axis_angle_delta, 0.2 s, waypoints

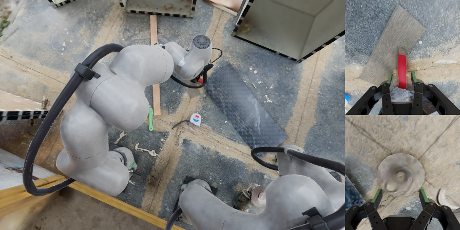R 274 -560 12, -1 0 -100, -77 -64 0, 85. L 580 3 25, -1 -10 -99, 99 -13 0, 42. Camera 191 -10 999, 14 7 -99, 38 -93 -1

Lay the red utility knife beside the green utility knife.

right position: 0.2 -0.2 -0.7; rotation: -0.86 -0.41 -0.30 0.1
left position: 0.0 0.0 -0.6; rotation: 0.72 -0.69 -0.07 0.2; gripper: 4.3
